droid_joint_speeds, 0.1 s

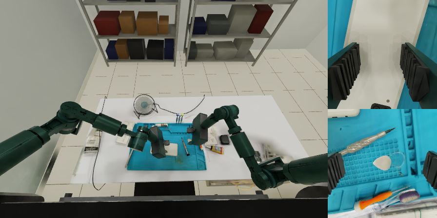R joints -86 93 88 -98 11 94 -61, 373 -161 74, 5 26 -97, 99 -17 1, 80. L joints 26 92 27 -73 -60 41 -26, 318 -3 34, 3 -30 -95, -99 -13 1, 40. Torso joints 16. Base. Camera 61 -1 847, 56 0 -83, -1 -100 -1

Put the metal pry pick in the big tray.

[0.00, 0.00, 0.00, 0.00, 0.00, 0.00, 0.00, 0.00, -0.10, -0.05, -0.07, -0.21, 0.03, 0.13, -0.09, 0.50, 0.000, 0.000, 0.000, 0.00]
